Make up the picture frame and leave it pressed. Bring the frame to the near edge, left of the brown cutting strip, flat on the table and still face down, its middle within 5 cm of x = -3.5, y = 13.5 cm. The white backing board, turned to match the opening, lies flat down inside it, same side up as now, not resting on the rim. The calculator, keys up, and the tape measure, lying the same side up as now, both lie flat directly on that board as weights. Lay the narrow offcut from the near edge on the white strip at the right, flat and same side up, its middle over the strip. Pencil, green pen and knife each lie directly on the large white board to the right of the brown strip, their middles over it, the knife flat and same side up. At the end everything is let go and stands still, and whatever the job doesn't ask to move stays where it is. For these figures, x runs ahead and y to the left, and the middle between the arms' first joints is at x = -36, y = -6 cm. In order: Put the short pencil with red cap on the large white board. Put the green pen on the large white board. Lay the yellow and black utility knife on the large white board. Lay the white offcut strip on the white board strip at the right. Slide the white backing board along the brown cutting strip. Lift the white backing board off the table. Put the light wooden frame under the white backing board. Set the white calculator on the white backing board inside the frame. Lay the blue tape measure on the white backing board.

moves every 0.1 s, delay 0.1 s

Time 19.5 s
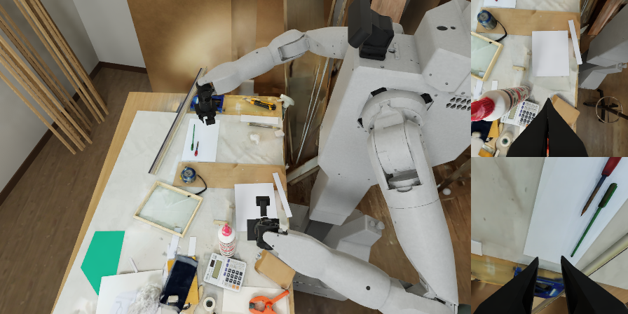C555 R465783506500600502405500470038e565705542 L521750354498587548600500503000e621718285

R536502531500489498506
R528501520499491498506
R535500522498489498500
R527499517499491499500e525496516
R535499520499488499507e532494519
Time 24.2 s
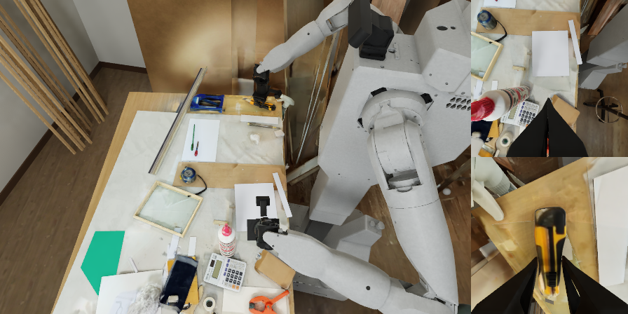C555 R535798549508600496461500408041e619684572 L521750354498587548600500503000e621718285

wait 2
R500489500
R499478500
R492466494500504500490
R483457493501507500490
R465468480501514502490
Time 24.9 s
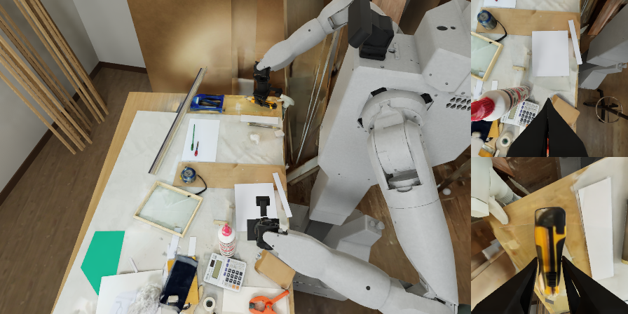C555 R535791547510599496457500410041e619683572 L521750354498587548600500503000e621718285

R453484469500519502490
R447496457499522501490
R442500449498523501490
R462498467499513501490
R461496469499513501490
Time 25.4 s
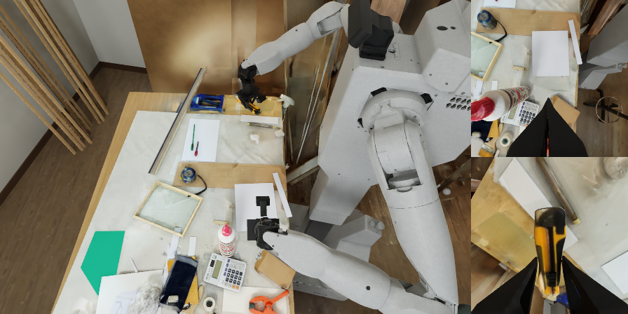C555 R514785531506600493427500432041e606690569 L521750354498587548600500503000e621718285

R477498485501511499490
R465498478501515500490
R473497481500511501490
R463496467498513502490
R474497476499510500490
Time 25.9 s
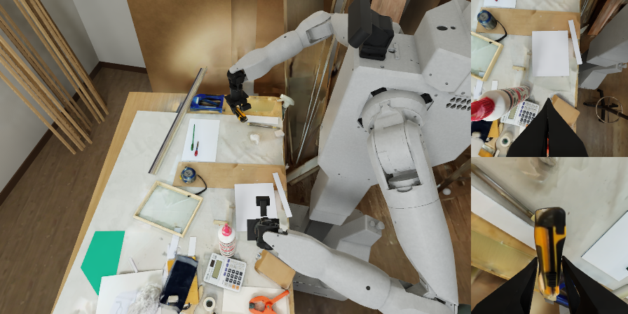C555 R500785521505600492413500451041e594697562 L521750354498587548600500503000e621718285

R465496474500514500490e473521479
R473496481500511500490e481517483
R465499471499514501490
R477502476499510500490
R469499469499513500490
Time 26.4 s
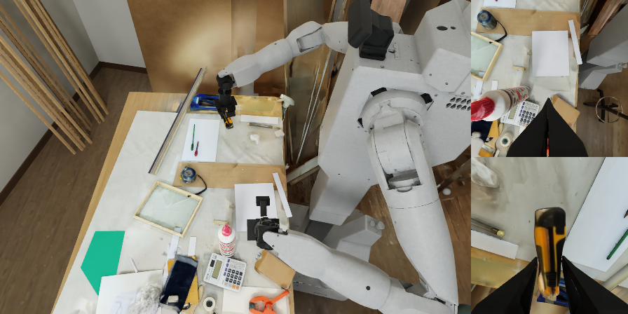C555 R486785511502600492404500474041e583705554 L521750354498587548600500503000e621718285

R474496478499511500490
R466495475499513501490
R460497471500517500490
R466510473500515500490
R474518472499508501490
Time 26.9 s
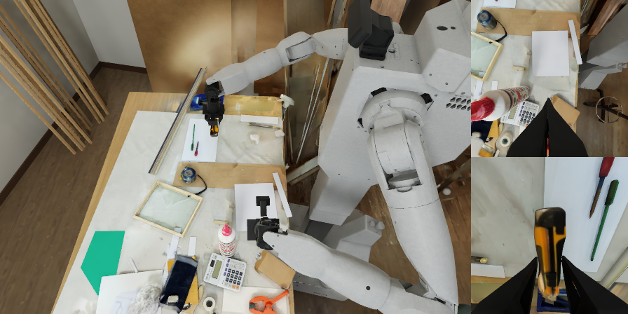C555 R471786500500600492400500501041e572711543 L521750354498587548600500503000e621718285

R489522484499503500490
R498523494
R502518502
R501513503
R499507499
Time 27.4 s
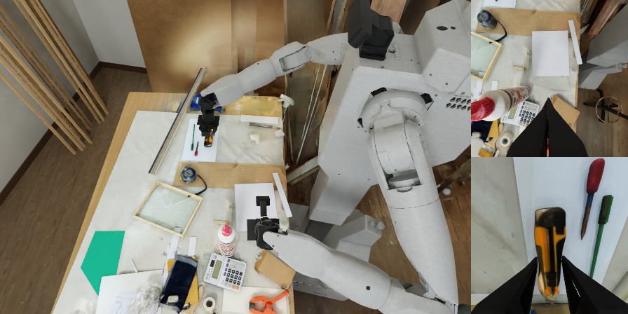C555 R467796494500600491400500506041e566716534 L521750354498587548600500503000e621718285

R498503499
R499500499499499500516
R499499497499499500516
R499499498499499500514
R499498498
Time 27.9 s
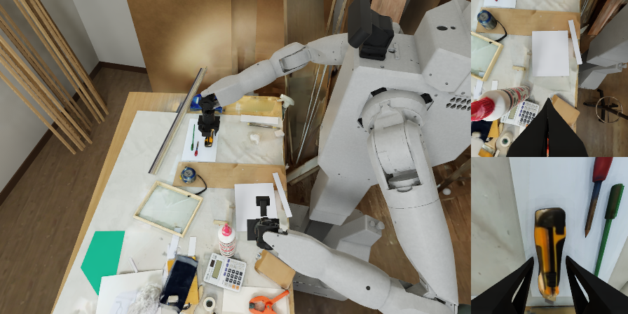C555 R467798495499600491400500506055e567716534 L521750354498587548600500503000e621718285

R499498499
R499498499
hold
hold
hold
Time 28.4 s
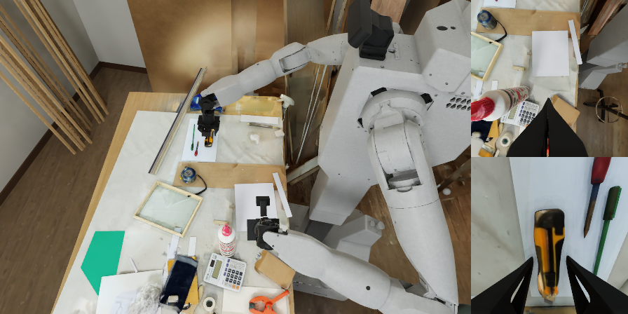C555 R467797495499600490400500506055e567716534 L521750354498587548600500503000e621718285

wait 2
R500489500
R500479500
R501464497
R502453495499499501500
R513462485494496500500
R523477474491494499500
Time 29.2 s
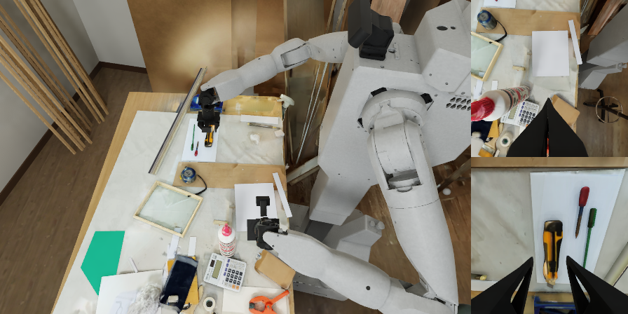C555 R468783490500599487400501503055e567714537 L521750354498587548600500503000e621718285

R540493457487491497496
R551504446484489496500
R554506441483488496495
R553504440483488496500
R552501440482488497500e524524491
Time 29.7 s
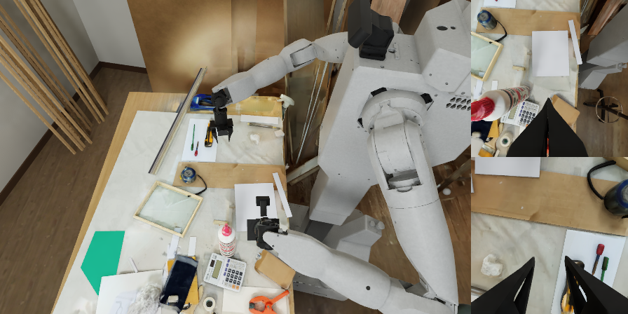C555 R488779466509592462401504486050e576717540 L521750354498587548600500503000e621718285

R551501440482488497500e523526488
R556504440484490497495
R559505438485492496495
R559504445488495497500
R556505453490497498500
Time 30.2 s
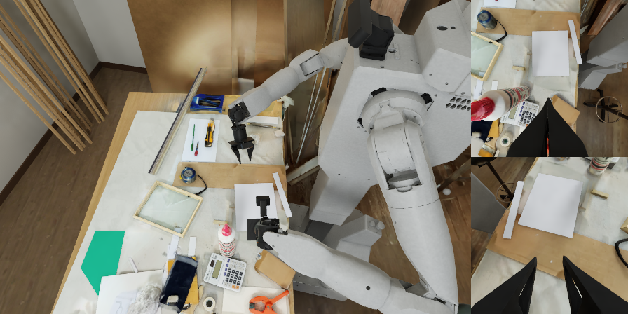C555 R513779438520578440405501469044e588728536 L521750354498587548600500503000e621718285

R559506459494501499500
R562509463497505499500
R563509469499506498500e546515496
R559511476500507498500e546513496
R544508481500506499500
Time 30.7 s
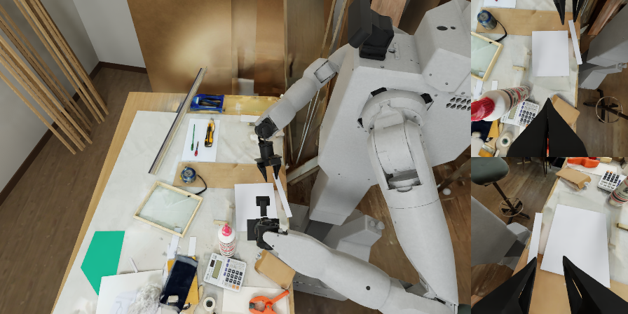C555 R540781417517572433403499474044e604735533 L521750354498587548600500503000e621718285

R534507487500504498500
R515502495
R503500500
R499501503
R499501503
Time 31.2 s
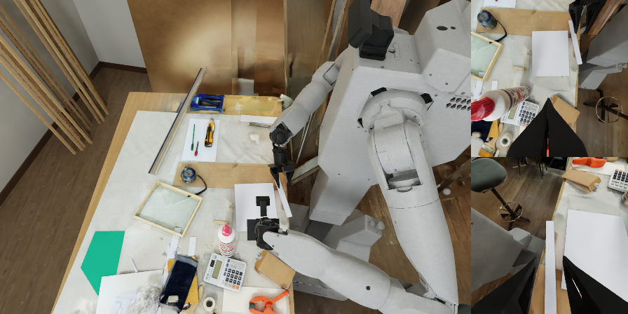C555 R551783412515571431402500479044e613738532 L521750354498587548600500503000e621718285

R500501502
R500501502
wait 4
R500508497500500500495
R500518494500500500495
R501525494
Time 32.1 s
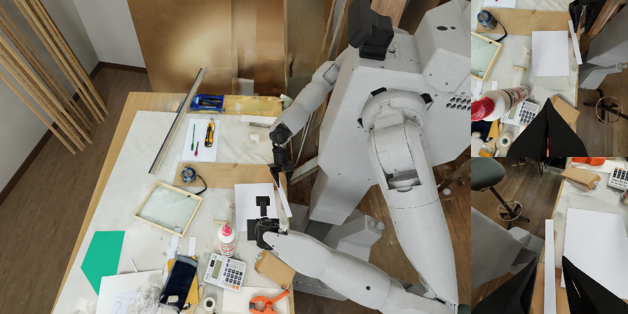C555 R550785413514572432402500480040e613738532 L521750354498587548600500503000e621718285

R502530495
R503522495
R502515496
R501510498
R501508497
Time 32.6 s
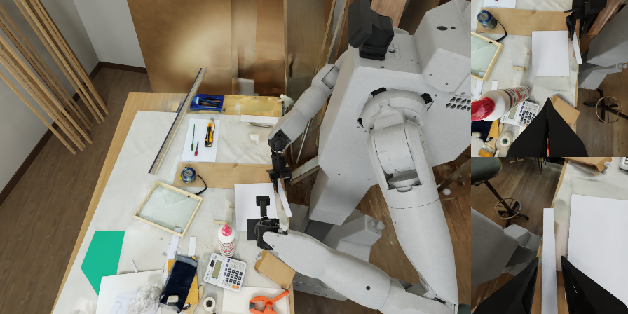C555 R550795413514572433402500480038e614739530 L521750354498587548600500503000e621718285

R502507498
R503505498
R502504498
R501504497
R502505498
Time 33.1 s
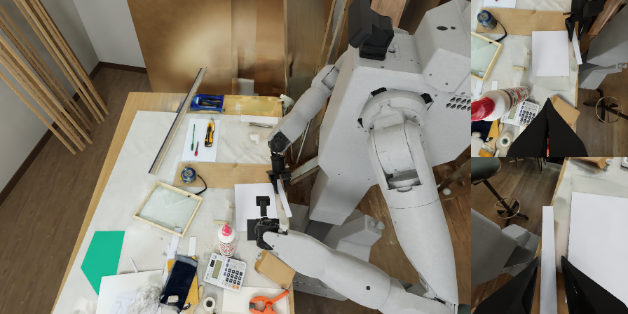C555 R550797413514572432402500480038e614740529 L521750354498587548600500503000e621718285

R502506498
R502506498500499500478
R502505499500500500478
R501504499500500500490
R501504500501500500495
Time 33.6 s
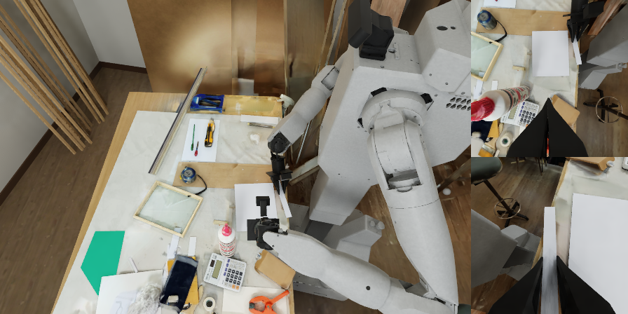C555 R550798412514571432402499479022e614740529 L521750354498587548600500503000e621718285

R501504500501500500495
R501504500501500500495
R501504500501500499505
R501503501
R501503500
R501503500
R501503500
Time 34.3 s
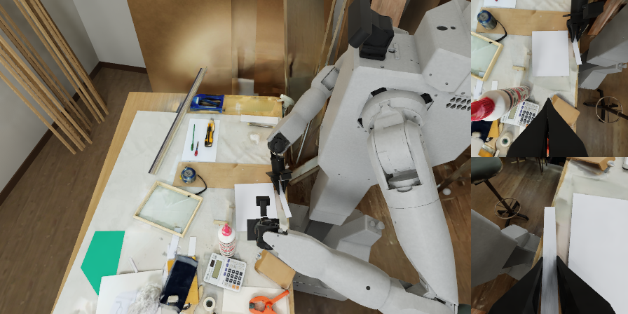C555 R550798412515572432402500478022e614740529 L521750354498587548600500503000e621718285

R501503500
R501503501
R501503500
R501503500
R501503500
R501503500
R501503500
R501503501
R501492501
R501481500
R499465502500501500500 Le497491492
R498453502498501501500 Le497489490
R489457517498506501500 L501502499
R484467530499511501500
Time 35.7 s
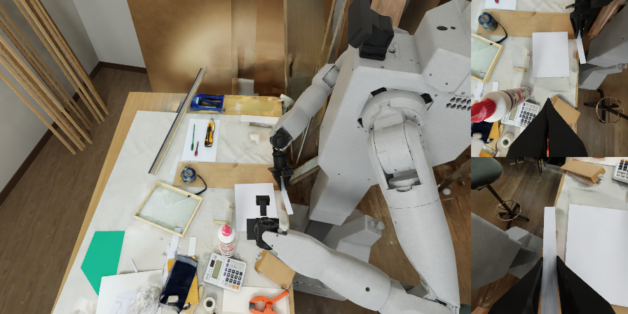C555 R550786412513572432402500482022e615738532 L521750354498587549600501502000e620716283

R479480547500518500500
R480490557500522499500
R479494567500525498500 Le498493494
R477493570500526498500 Le498493494
R481494564499525499500e540480515
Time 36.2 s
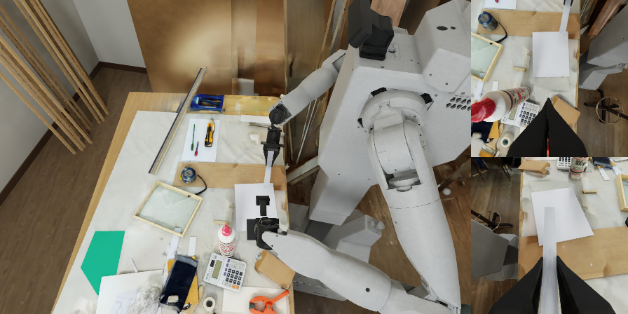C555 R534778440484572432402499521022e627729543 L521750354498587549600500503000e620715282

R493497540499516499500e529489507
R495498538498518498500e529490504
R497496527498514498500
R497497531499515499500
R497497531498515500500
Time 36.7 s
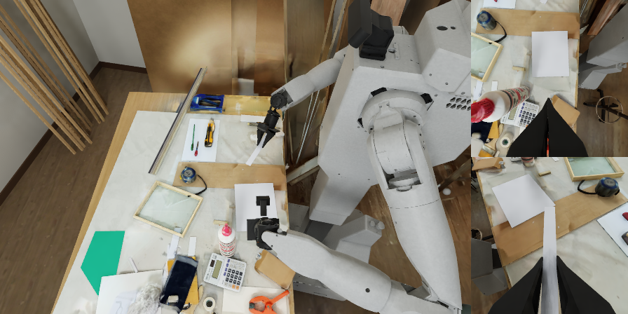C555 R527777463463572442415500553022e641723547 L521750354498587549600500503000e620714281

R495499550499524500500
R500504565498534499500 L501506508499502504500
R504507578498542499500e559502472 L500512515498504509500
R511510589498550499500e568510455 L503521527496506515500
R516513599497558499500e571521435 L503525533495507519500
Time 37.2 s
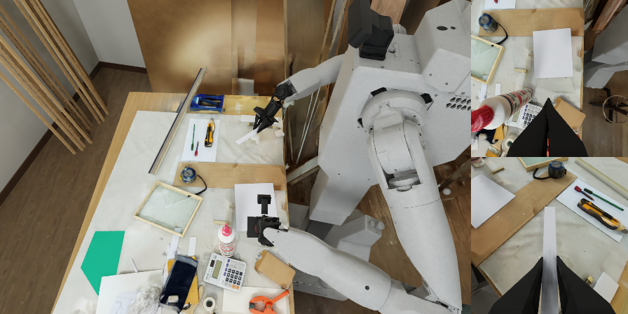C555 R523778487443572461441497581022e654720545 L520754358491588546599510500000e621715282

R521517599497558499500e565526428 L506527537496508519500
R525521598497556498500e556528424 L504526536496508520500e514512514
R525532578497545498500e540525435 L501526536495508521500e512513514
R522541557498534498500e525522447 L502526537496507520500
R516541534498521499500e513516464 L500525537496507521500
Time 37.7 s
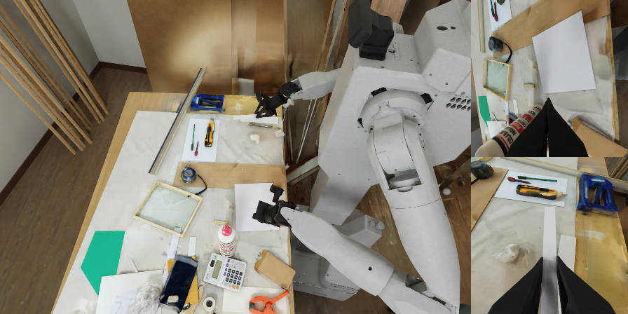C555 R525783516430571498495498600022e670728527 L522769376465585540588544483000e627719287

R507531508497507500500 L499525535495507521500
R499516497 L497525534495507520500
R494503500 L498525535495507520500
R494500501 L496520527496505516500
R495501500 L497514520498503511500
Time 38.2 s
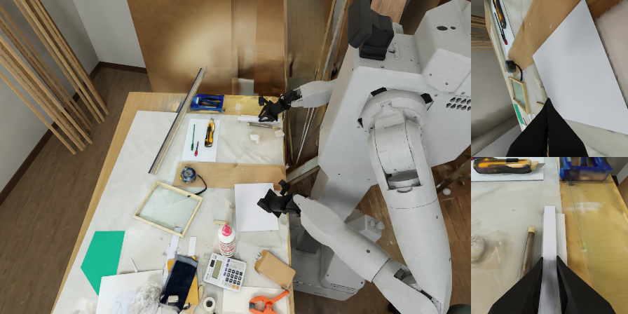C555 R530797522432573506508500600022e673732518 L523782394441571539563570467000e629725294

R496499498499500501514 L495505509499501506500
R497498498499500501511 L496500503
R499498498499500501506 L497499500
R498497498 L498499501
R498497498 L499498501
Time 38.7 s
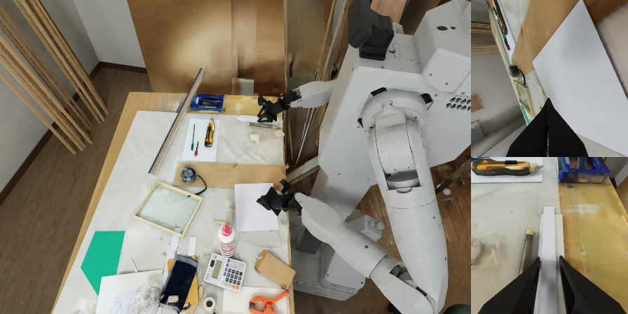C555 R529797522431572506508500600033e672732518 L523785397437567539557574465000e629728297

R498497498 L499498501
R498498498
R498498499
R499498499
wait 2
R500489500 L498509500
R499478500 L496519500
R495466496500499499500 L496526499
R490459492 L498528500
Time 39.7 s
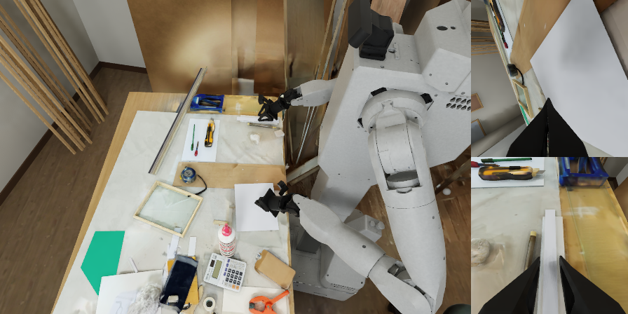C555 R529793521431573505508501600032e672733518 L521789397436567538557574465000e629730299

R477466479500498498500 L500521501
R465477468500498496500 L500514501
R450483454499497495500 L500508501
R441484448500497495500e429534490 L500506501
R433484440500497493500e412524509 L501505500
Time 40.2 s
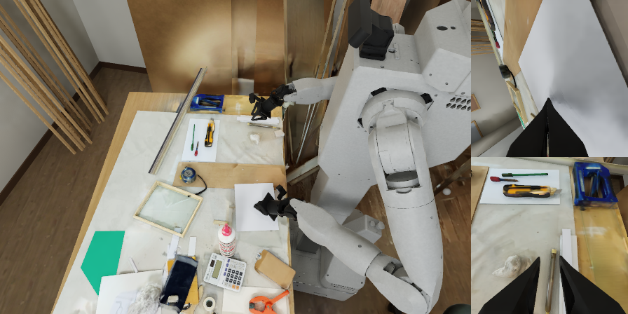C555 R518782509436577503504500600032e660739517 L520797397436567538557574465000e629732301

R426483433500496492500e392513527 L501504501
R417481426501495490500e371505533 L501504501
R408479418502494488500e351499531 L501505501
R399479407503493487500e336496518 L502507500
R391478395504493486500e322492505 L502508500
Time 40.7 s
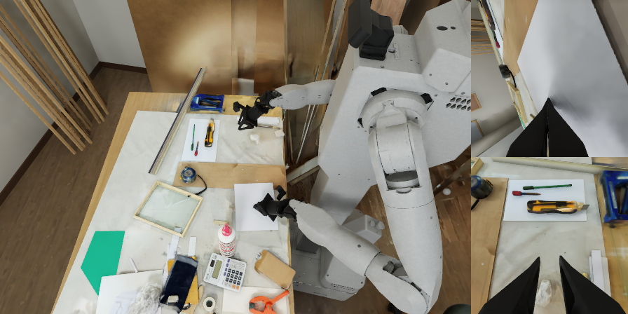C555 R502779491440580498503505600032e639745519 L520798397436566539556575466000e629732302

R383478383504493487500e316492484 L503512499
R375478371505494489500e318498452 L504515499
R370480357506496493500e323503420 L505514498
R365481341505498497500e325499404 L506513497498500497500
R364482329505500502500e332494392 L515513492498500497500
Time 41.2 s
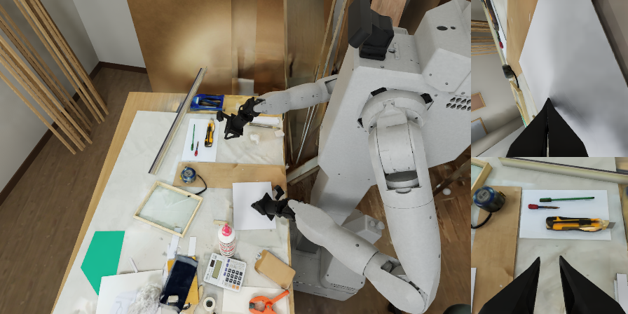C555 R485779476445584498502504600032e615747516 L518798398434563540554577467000e629733303

R365484322505502507500e341487381 L522513488498500496500
R372485324504504511500e356482378 L529513484498501496500
R380486329504505513500e371476376 L533513483498501496500
R395486346504505513500e389473386 L534513482498500496500
R410487362504505513500e405472396 L534513482498500495500
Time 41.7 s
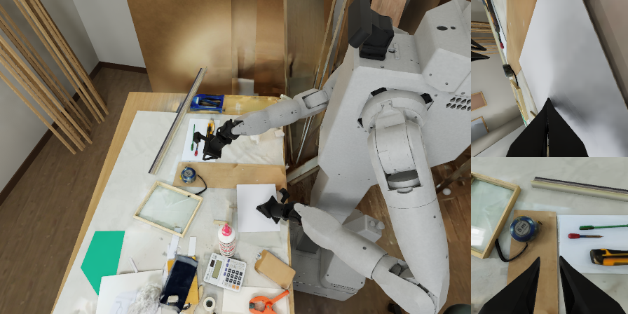C555 R461781446443582500505503600032e588749495 L524798395433562541553578467000e633728299

R428485386504503511500e424474414 L534513482498500495500
R445484412503502509500e443477433 L534513482498501495500
R462484438502501507500e462483451 L534513482497500495500e504477480
R479487464501501504500e479489470 L534513482497500495500e501477478
R493493487 L532513483498501495500
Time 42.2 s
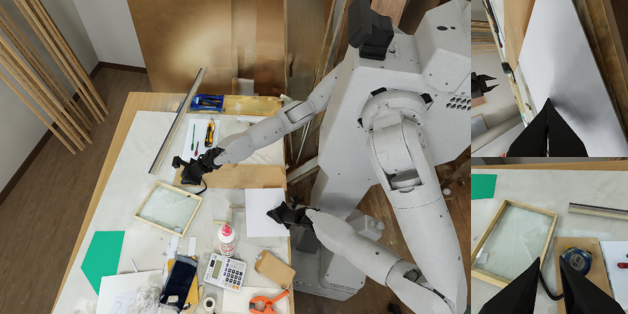C555 R442778415435576504507501600032e569744472 L535798389433562540553578468000e638720293

R499501504 L530513483498501495500
R499505509 L523513488498500495500
R499502506 L516512493498500496500e496493492
R500500503 L511511495498500496500e494496494
L510511495498501495500
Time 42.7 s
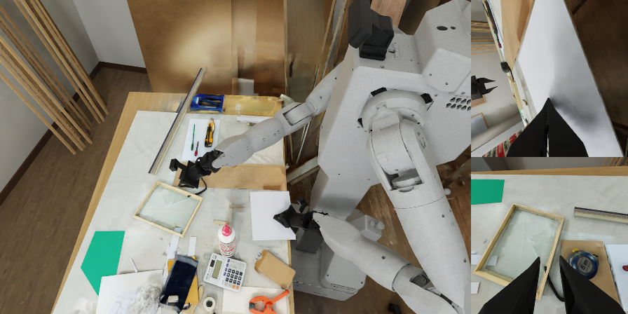C555 R441776412434575504507501600032e567743469 L541798385433562540553578468000e639715289

L510511495498501495500
L510511495498500496500
L509510495498500496500
L510511496498500496500
L509510496498500496500
L509510496498500496500
L509510496498500496500
L509510496498500496500
L509510496498500496500
L509510496498500496500
L509510496498500496500
L509510496498500496500
L513511496498500496500
L517512495498500496500
L524512495498500496500
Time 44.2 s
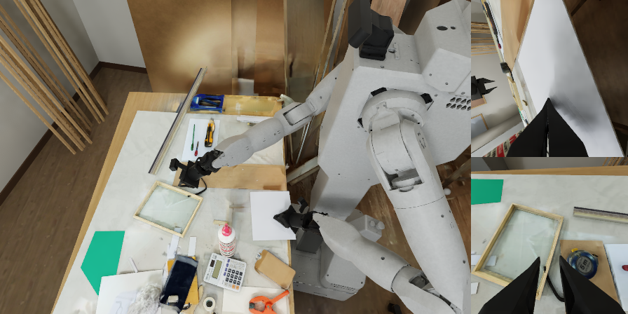C555 R441776413434575504508501600032e567743469 L541798385433563540553578467000e637714287

L530512494498500496500e492487486
L526512495498501495500e490489487
L517512495498502495500
L509512494498500495500
L510512495498499495500
